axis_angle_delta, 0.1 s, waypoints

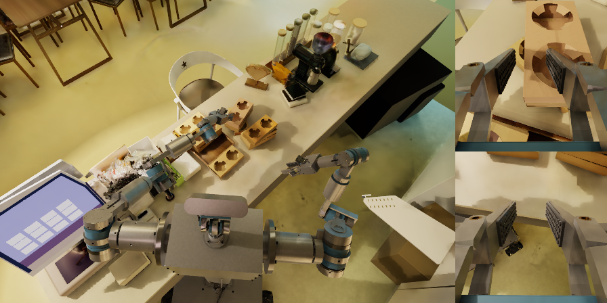R 418 -299 229, 27 42 -87, 83 -55 -1, 38. L 804 2 126, 69 -33 -65, -43 -90 0, 39. Camera -162 -34 1406, 48 2 -87, 7 -100 2

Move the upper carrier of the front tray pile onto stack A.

right position: -0.1 0.0 0.0; rotation: 0.36 0.25 0.90 0.3; gripper: 4.0
left position: -0.2 0.2 0.6; rotation: 0.91 0.41 0.05 1.1; gripper: 4.0
